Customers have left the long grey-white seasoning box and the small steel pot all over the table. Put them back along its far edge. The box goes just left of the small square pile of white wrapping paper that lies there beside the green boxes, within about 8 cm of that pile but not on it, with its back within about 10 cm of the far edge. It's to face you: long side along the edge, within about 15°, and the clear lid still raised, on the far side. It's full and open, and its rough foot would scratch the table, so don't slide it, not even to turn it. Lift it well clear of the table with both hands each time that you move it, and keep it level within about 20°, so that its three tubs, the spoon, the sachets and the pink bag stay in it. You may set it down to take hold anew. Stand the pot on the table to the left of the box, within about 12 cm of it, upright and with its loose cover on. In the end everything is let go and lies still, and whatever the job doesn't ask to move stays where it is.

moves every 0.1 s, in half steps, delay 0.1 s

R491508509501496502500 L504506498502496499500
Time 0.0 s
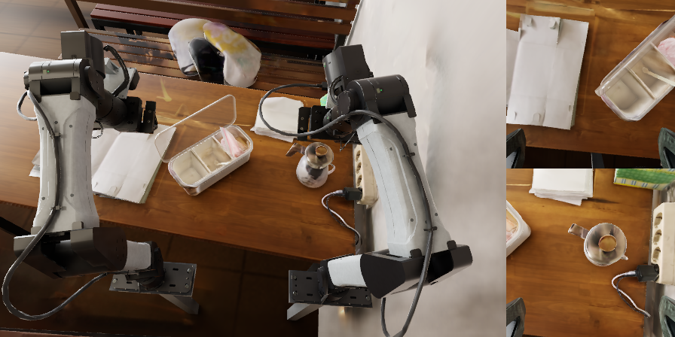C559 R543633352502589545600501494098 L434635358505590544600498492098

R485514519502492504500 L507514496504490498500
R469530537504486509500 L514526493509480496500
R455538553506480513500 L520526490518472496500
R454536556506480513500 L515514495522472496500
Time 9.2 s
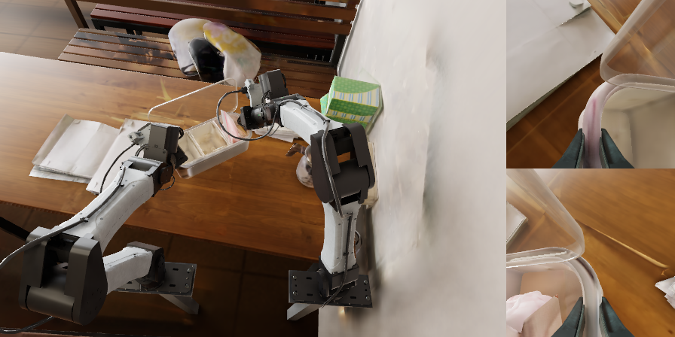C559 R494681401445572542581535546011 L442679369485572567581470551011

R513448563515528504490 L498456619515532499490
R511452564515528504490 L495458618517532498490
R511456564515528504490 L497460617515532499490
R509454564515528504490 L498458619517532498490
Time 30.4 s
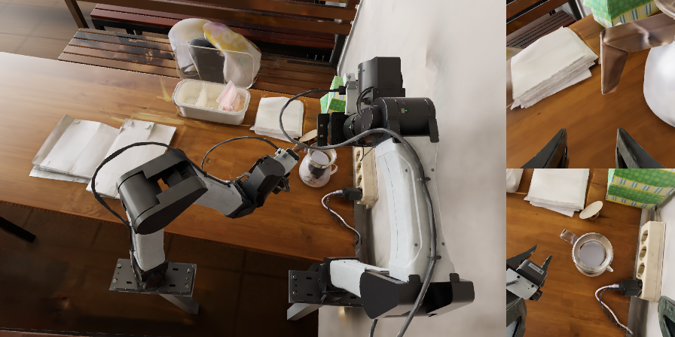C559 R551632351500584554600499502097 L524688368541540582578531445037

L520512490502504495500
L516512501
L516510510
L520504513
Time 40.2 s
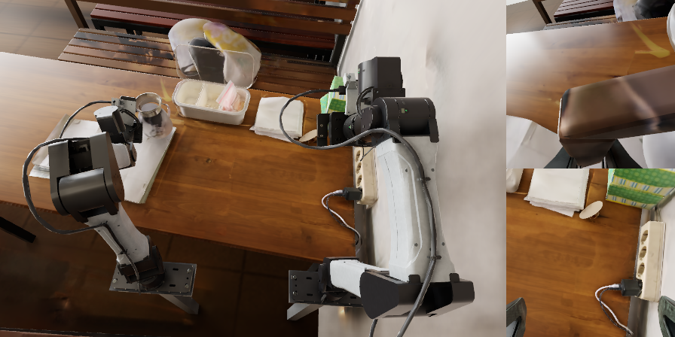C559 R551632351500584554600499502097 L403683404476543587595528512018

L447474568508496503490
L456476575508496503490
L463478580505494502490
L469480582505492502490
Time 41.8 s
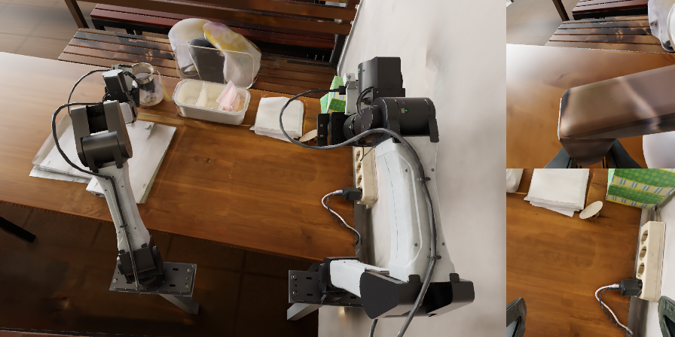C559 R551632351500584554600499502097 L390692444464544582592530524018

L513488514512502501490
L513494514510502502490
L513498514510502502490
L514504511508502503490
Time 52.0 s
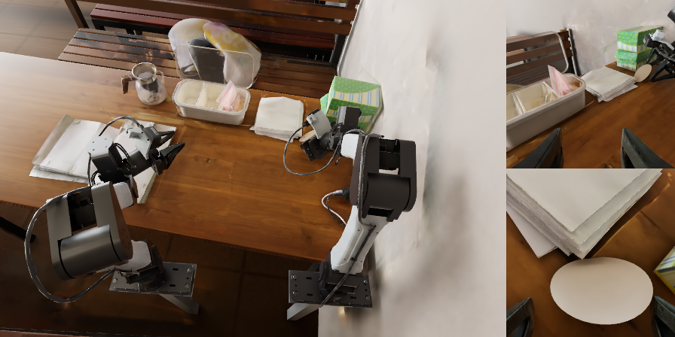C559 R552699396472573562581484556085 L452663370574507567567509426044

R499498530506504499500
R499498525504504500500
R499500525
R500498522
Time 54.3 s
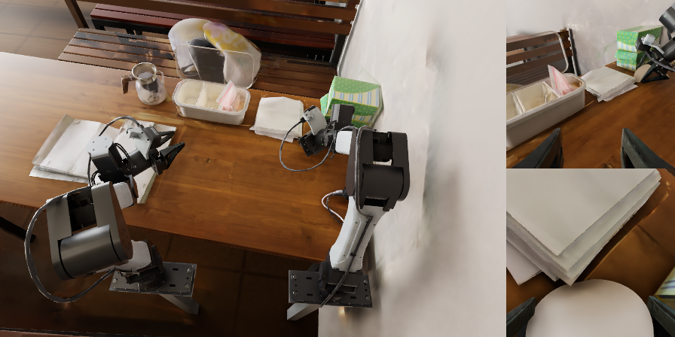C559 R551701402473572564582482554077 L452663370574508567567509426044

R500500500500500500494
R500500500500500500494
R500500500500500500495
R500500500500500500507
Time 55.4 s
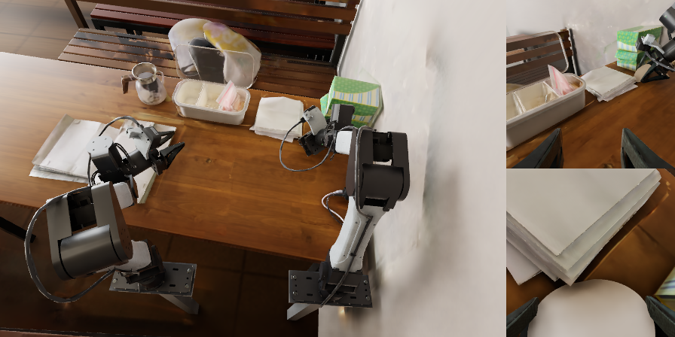C559 R551701401473572564582482554076 L452663370574508567567509426044

R497422457495502509500
R480410463490504520500
R464414467484508530500
R448426476475510541500
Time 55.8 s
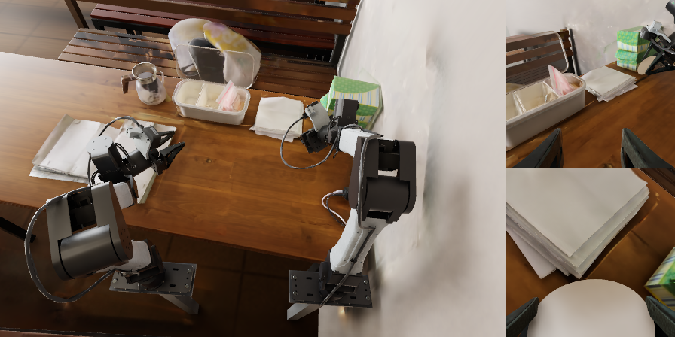C559 R550691398472572564584486553076 L452663370574508567567509426044

R438434477471512545500
R426440476466512548500
R423446475464512549500
R426452476461514548500
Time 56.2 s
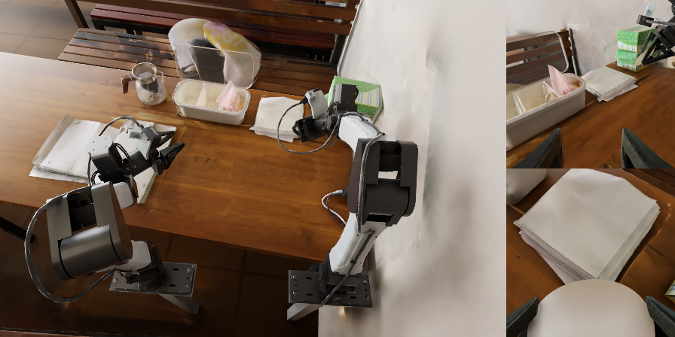C559 R541681399461572557588510547076 L452663370574508567567509426044

R426462476459514549500
R426474476456514546500
R426484476451514546500
R428486475449514542500
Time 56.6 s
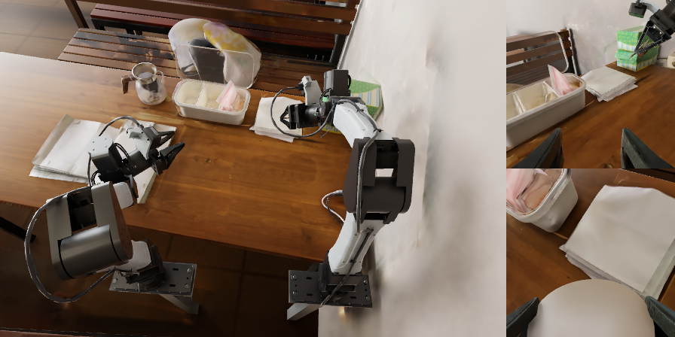C559 R532674399451571551587532538076 L452663370574508567567509426044

R430484474449514542500
R430482474449516541500
R429482472448516539500
R429484472447514537500
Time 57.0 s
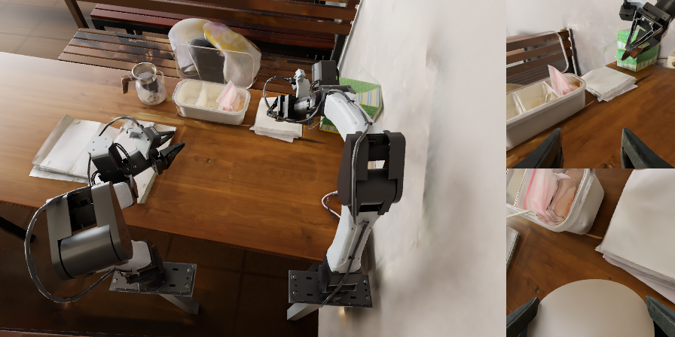C559 R521671399442571541581554523076 L452663370574508567567509426044

R431486472444514536500
R432488471443514534500
R431488469442514532500
R432490466442514531500
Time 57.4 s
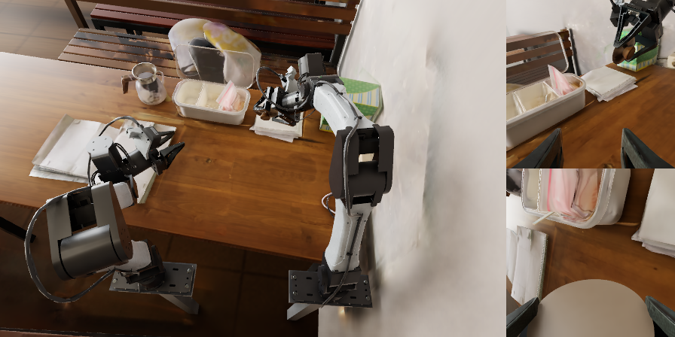C559 R509669398433569528572570500076 L452663370574508567567509426044

R432488466442514528500
R432490466442514526500
R434490465441514524500
R434492465439514525500
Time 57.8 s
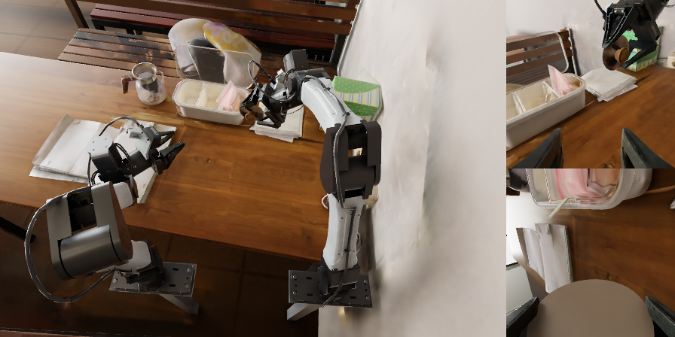C559 R500668396428566519564575481076 L452663370574508567567509426044

R435494463438512524500
R437496462436512520500
R437496462437512517500
R436496460436512515500
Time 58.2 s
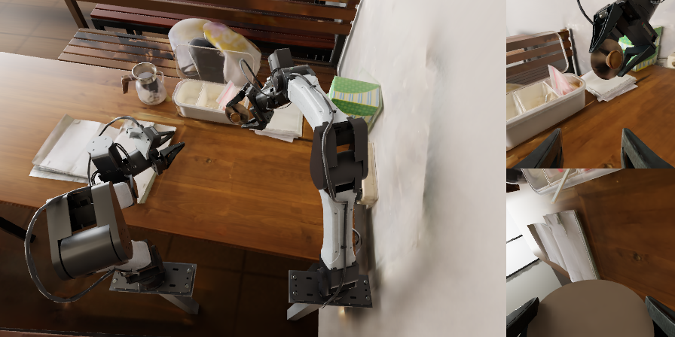C559 R488667394422562506554572455076 L452663370574508567567509426044

R437496457436512515500
R437500457435510514500
R436502456435510512500
R436506456434510510500
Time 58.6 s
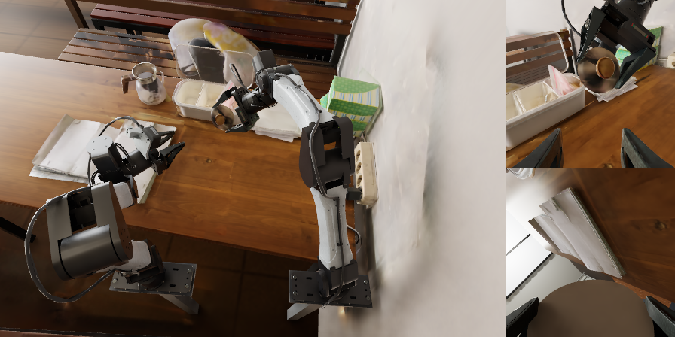C559 R478668391419559497547562437076 L452663370574508567567509426044

R440508454435510507500
R457504463449508505500
R465504466457506503500
R473504471464504504500
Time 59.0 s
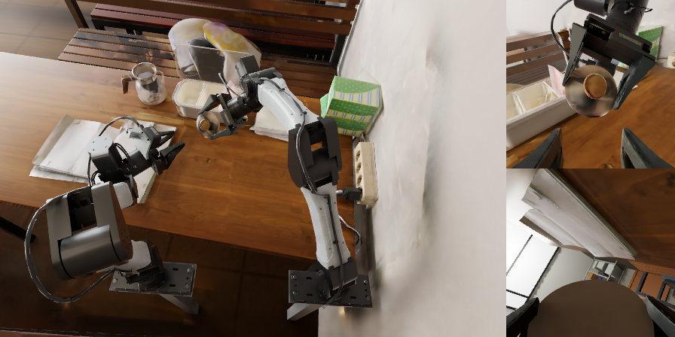C559 R469670386417555486543545422076 L452663370574508567567509426044

R473506473467504505500
R472508474470502503500
R475508476475500503500
R481508480479500503500
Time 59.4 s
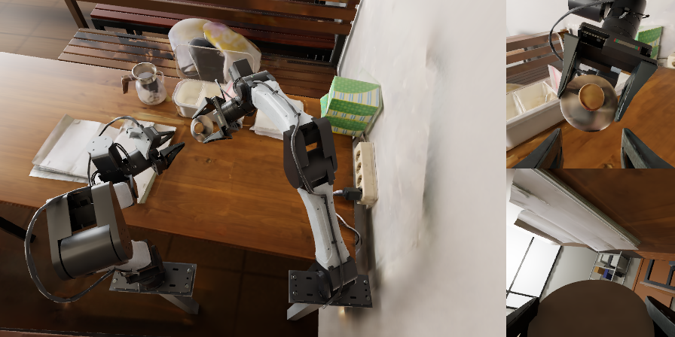C559 R464671383417553482541535416076 L452663370574508567567509426044

R485506483485500505500
R489504486487500504500
R487508482487498504500
R490512480487498504500
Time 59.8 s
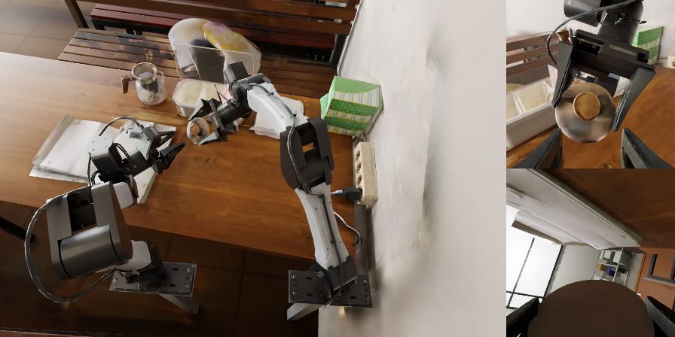C559 R462672383417552481539531414076 L452663370574508567567509426044

R493512481488498503500
R498514483487498502500
R502508486490498503500
R502506486492496502500
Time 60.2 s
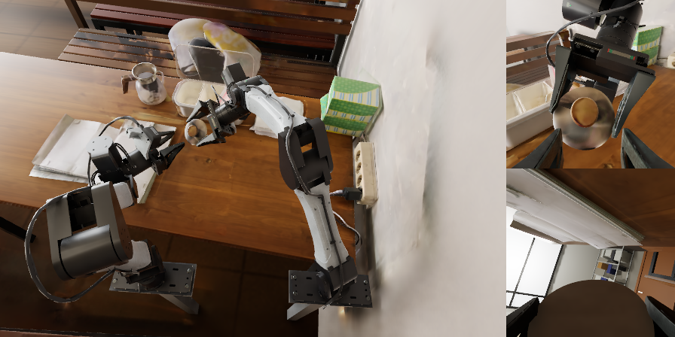C559 R460673382416551480539530413076 L452663370574508567567509426044

R502506486492496502500
R504506485492496502500
R504506485492496502500
R503508488494498501500
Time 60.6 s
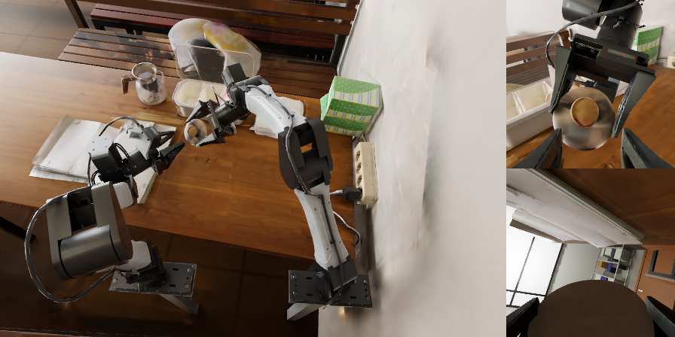C559 R460673382416550479539530413076 L452663370574508567567509426044

R504508489
R504506494
hold
R501494502
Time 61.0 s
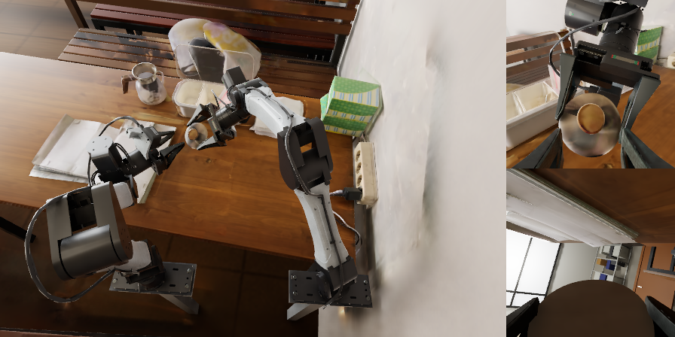C559 R461675380416549477540526412076 L452663370574508567567509426044

R501494502
R501494502
R501494502
R501494502
R501494502
R501494502
R501494502
R501494502
R501494502
R500494500
R498494501
R498494501
R501494502
R501494502 L509506509
R501494502 L515510517
R498496501 L524516526
R498496501 L530520530
R500496500 L529518533
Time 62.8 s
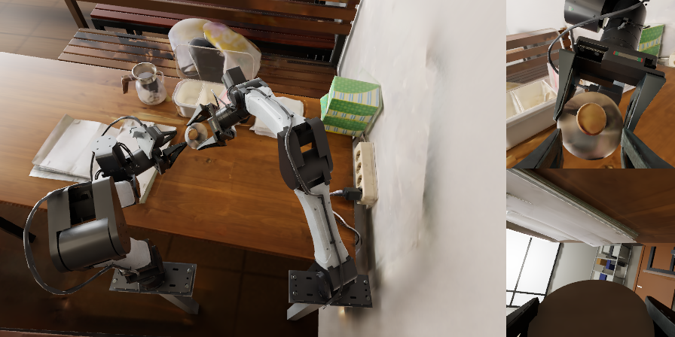C559 R461675380416549477540527412076 L454666372574508567567508426044

R501496502 L525510532
R501496502 L519504531
R500496500 L516498528504498500500
R498496501 L513496527507498501500
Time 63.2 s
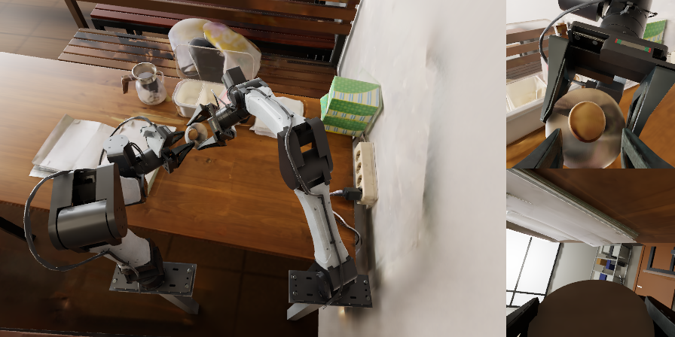C559 R461675380416549477540527412076 L458670375574510567567507426044

R500496500 L515496526
L516498523
L515498522
L515498522
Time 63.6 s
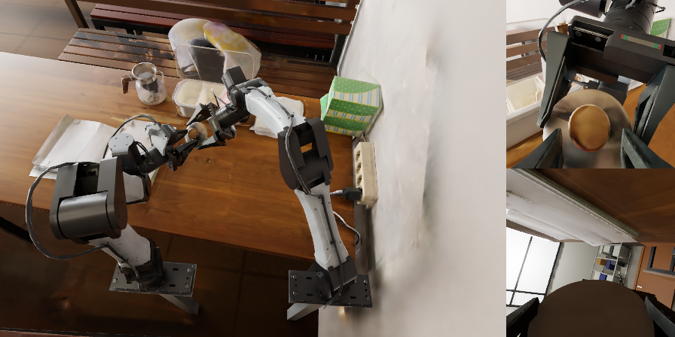C559 R461674380416549477540528412076 L460670378573509568567508426044

L511498519
L510496515
L506492513
L507492510
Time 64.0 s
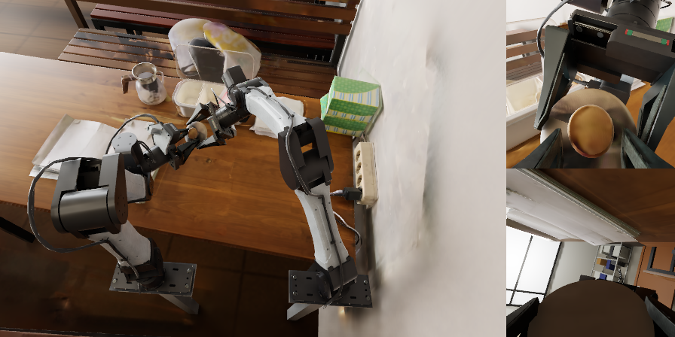C559 R461674380416549478540528412076 L461671379573509568568509427044

L506494508
L506494508
L505496506
L504498505
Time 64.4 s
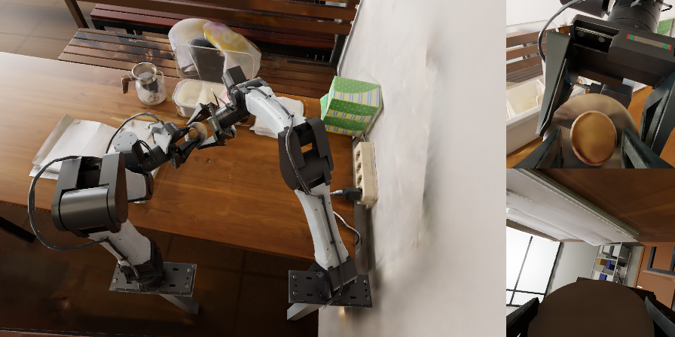C559 R461674380416549477540528412076 L461670380573508568567509426044

hold
hold
hold
hold
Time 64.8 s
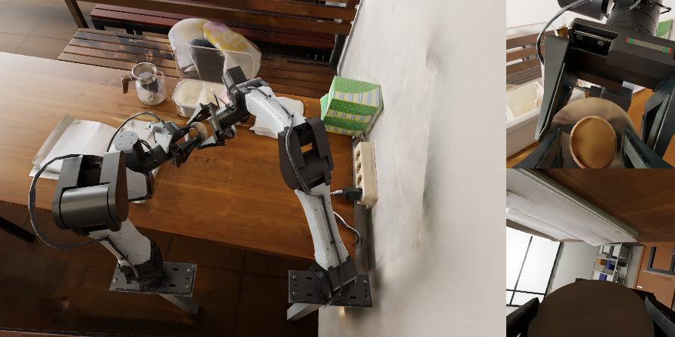C559 R461674380416549477540528412076 L462670380573508567567510426044

L501498502
L504496505
L504496503497500499495
L503498501497500499495
L500502500497500499491
L499502498497500499491
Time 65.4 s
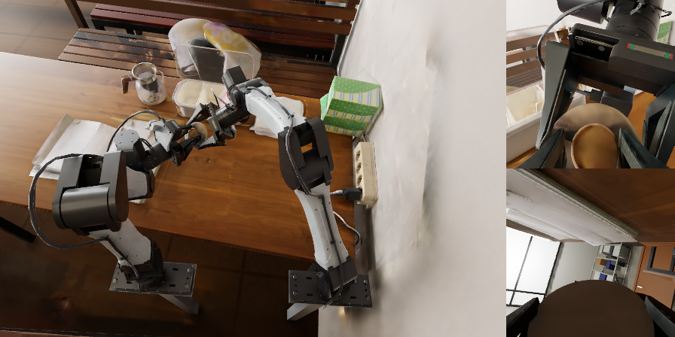C559 R461674380416549477540528412076 L462669381574507567567510426037

L499502498497500499491
L499502498497500499491
L499502498497500499491
L499502498497500499491
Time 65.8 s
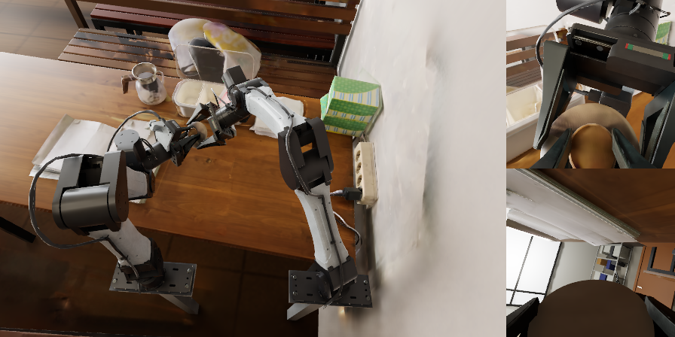C559 R461674380416549478539528412076 L462669380574507567566510426029

L499502498497500499495
L499502498497500499495
L500502500498500501495
L502502499498500501506
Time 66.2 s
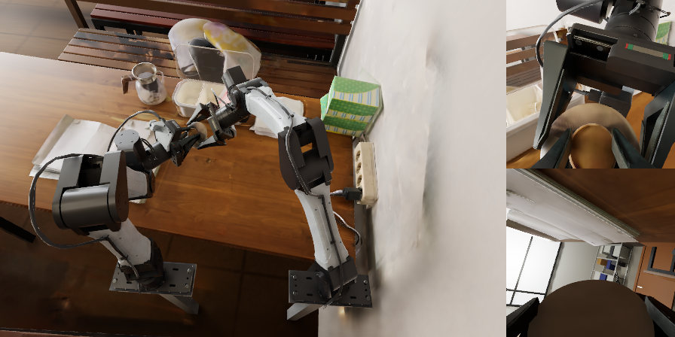C559 R461674380416549478539528412076 L462669380574507567566510426029

hold
hold
hold
hold
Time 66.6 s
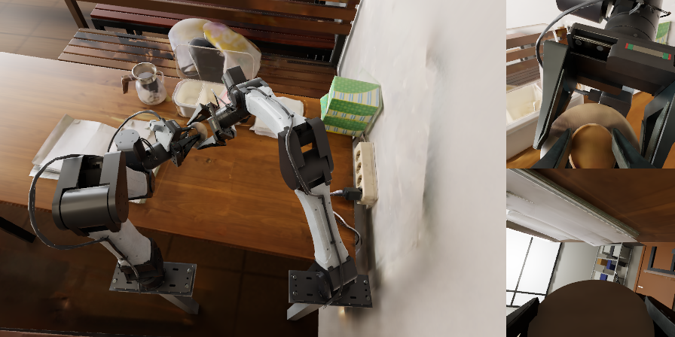C559 R461674380416549477539527412076 L462669380574508567566509426029

hold
R499498503501498502523
R498498501501498502523
R498498501500500500513
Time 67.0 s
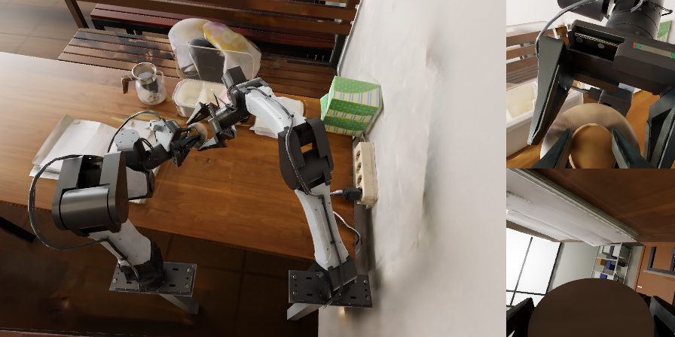C559 R461674380416549477540527412091 L462670380574509567567508426029

R497498504 L500494500
R497498504 L500492500
R497498504 L500492500
R506498504 L496492497
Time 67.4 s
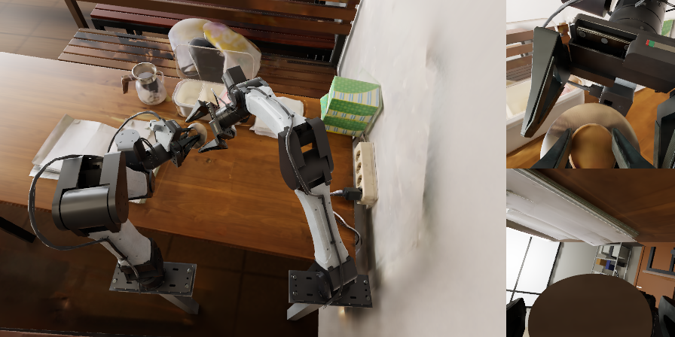C559 R461674380416549477540528413097 L462670381573509568567507426029

R512496503 L491492495
R529488506504500500500 L478490495
R546480507511498499500 L462486494
R566468512523496498500 L444482505500496500500
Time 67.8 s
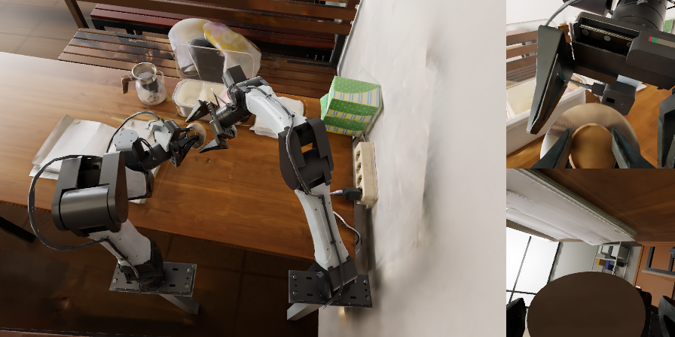C559 R462674380417550477541528413097 L459670380572509568568508427029

R579456517532496498500 L436478515494494501500
R579448515543494497500 L434478530487488502500
R571448510547492495500 L433484540480482501500
R555466504539492494500 L447498533478484500500
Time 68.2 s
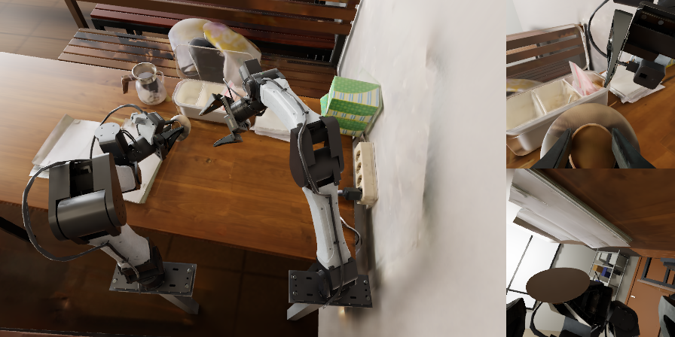C559 R473668383417553483541539418097 L450665385568510573572510431029

R553484499535492490500 L446506540473478500500
R554498501534492488500 L440508547470472501500
R549502501530494488500 L445504542474472502500
R555494504536494487500 L440504549472468502500
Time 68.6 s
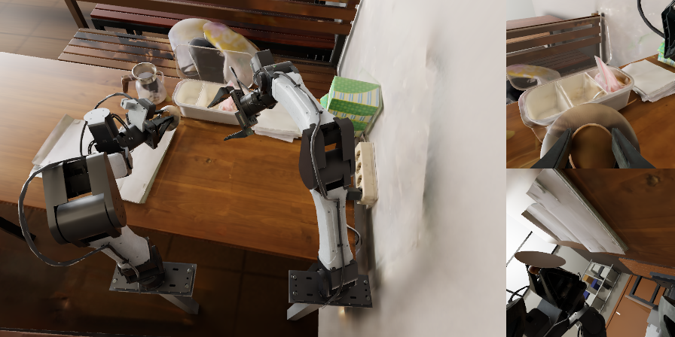C559 R479664384418557490546552428097 L442662392560517578579505438029

R558488505540492487500 L438510555467464501500
R546490504534494488500 L447512546473470500500
R550490507536492487500 L445516551471466501500
R554494507540492485500 L445530556464462500500
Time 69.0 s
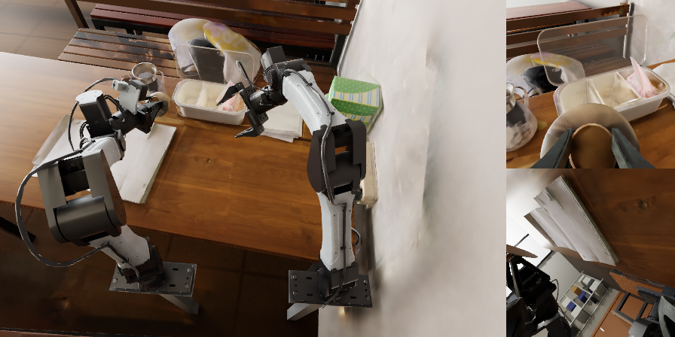C559 R486661385421561497550561439097 L434658400547525585587504450029

R545498505531494487500 L457530545468470498500
R550496507535494485500 L457522552470468497500
R550490511541492484500 L456526557467464496500
R542494508535492485500 L466526548471470496500
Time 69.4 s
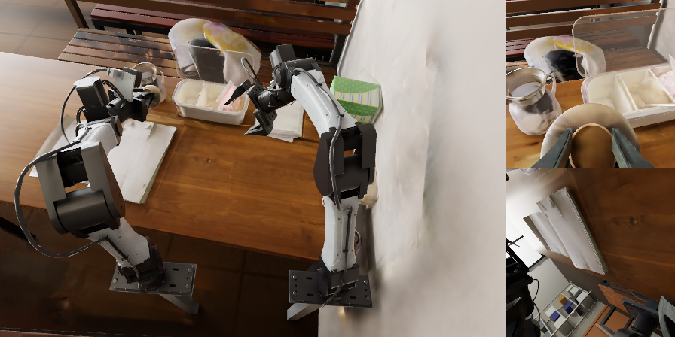C559 R492660385425566503556567450097 L427658409533535588593501464029

R546492511537492484500 L462526554470468497500
R548492512540492483500 L459528558468464498500
R544498508534494483500 L464526553472470498500
R545494509536494482500 L465528557472468498500
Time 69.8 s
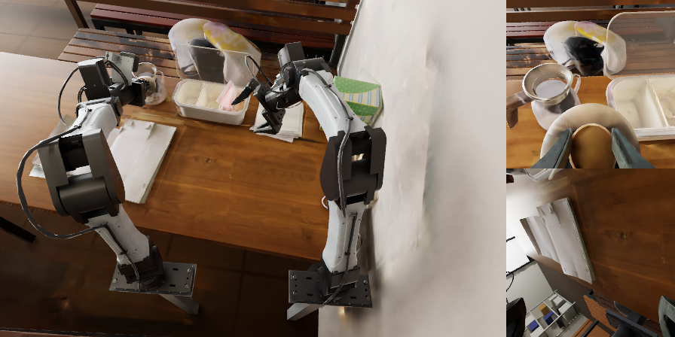C559 R498658385428569511562569463097 L421657419520544588598500478029

R546492511538492482500 L465534557470466497500
R544494512534492483500 L465532561470468497500
R544494512531494482500 L472534556474472497500
R539496512530494483500 L477538544476474496500
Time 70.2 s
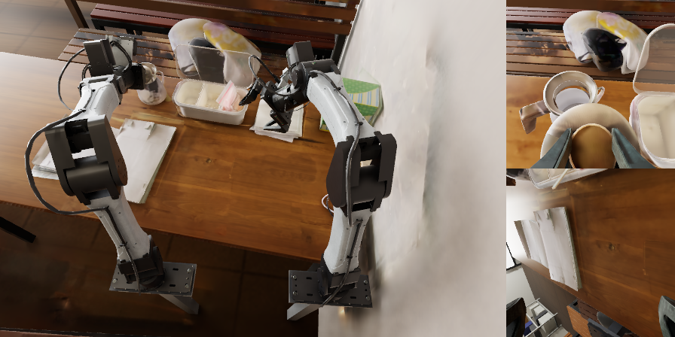C559 R504656385433572518568570475097 L417657430508552585600500491029

R533498508526494485500 L481540538479478497500
R529498508522496487500 L485540534480482496500
R527498509522498489500 L488536526483484497500
R524500508518498491500 L490534520485486496500
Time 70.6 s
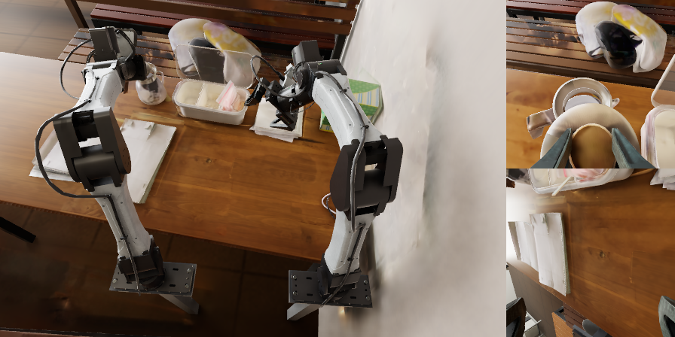C559 R507656386436574523572567485097 L414658437500558582600500500029

R520500508514500493500 L495530512488490497500
R516498510513500494500 L497530512489492496500
R517500507513500494500 L498530514489494496500
R519500506514500493500 L499528521491494495500
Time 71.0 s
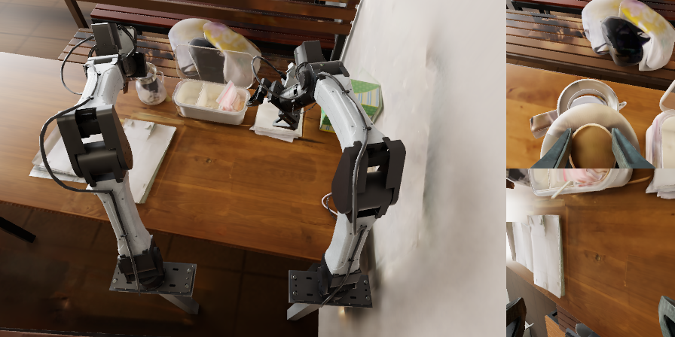C559 R509656386437574525574566488097 L413659438497560580600501503029

R520498508514500493500 L499530521491492495500
R518496509513500494500 L499530516491494495500
R515498508511502495500 L501530511491494495500
R513498509509502496500 L501528506492496497500
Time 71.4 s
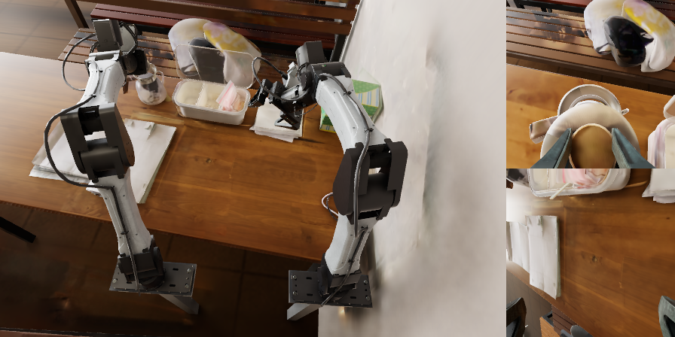C559 R510656386438574526575565491097 L413659441496561579600501505029

R511498508509502496500 L500528504494496496500
R511498508507502496500 L502526504494496496500
R511498508507502496500 L502524504494498496500
R510498506505502497500 L502522504495498498500
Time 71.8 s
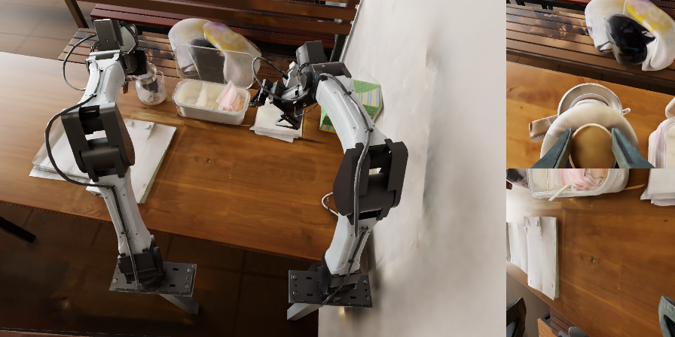C559 R510655386439575527576565491097 L413660441495562578600500506029

R506500504 L501514502
L500506500
L500498500
hold
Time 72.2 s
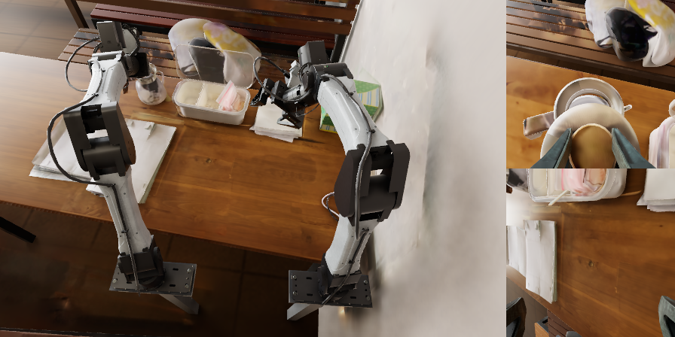C559 R511655387440575529576564492097 L413663441495564577600500507029

hold
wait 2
L499500516
L497502530
L497510548
